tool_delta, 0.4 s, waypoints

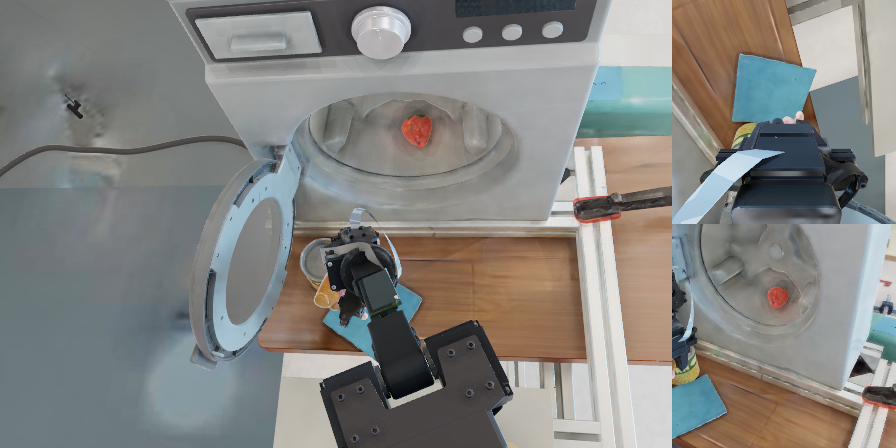R -104 707 218, -14 99 -3, -38 -8 -92, 24. Camera 814, -17 90 40, 98 18 0

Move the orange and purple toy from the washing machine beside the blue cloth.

R467528562493486545494
